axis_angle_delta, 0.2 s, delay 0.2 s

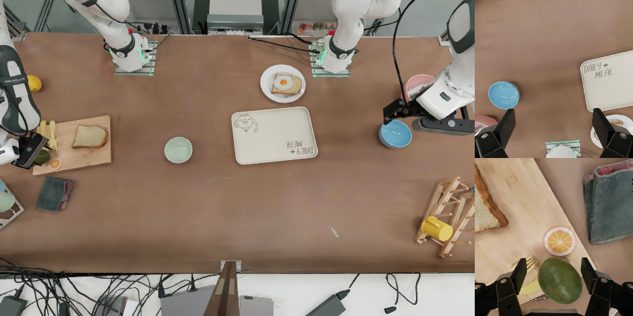R 550 -784 89, -2 -2 -100, 94 -35 -2, 72. L 568 488 423, -4 3 -100, -13 -99 -3, 88. Camera 884 8 1035, -33 1 -95, 0 100 1

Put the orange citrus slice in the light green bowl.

right position: 0.6 0.1 -1.6; rotation: 0.64 -0.76 0.11 1.8; gripper: 7.2
